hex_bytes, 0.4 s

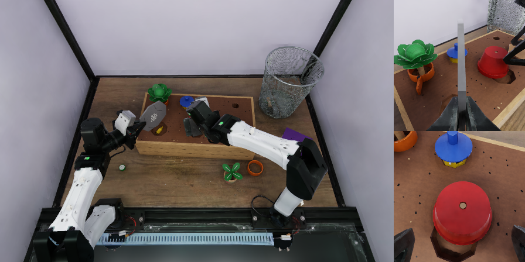R 8 751 511, -21 71 68, 96 0 29, 86. L -200 702 466, 66 26 71, 73 -1 -68, 5. Camera 938, 0 85 53, 100 0 0

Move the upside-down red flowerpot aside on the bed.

7F17E89C17FD7FD80012E800800800800800800FFF
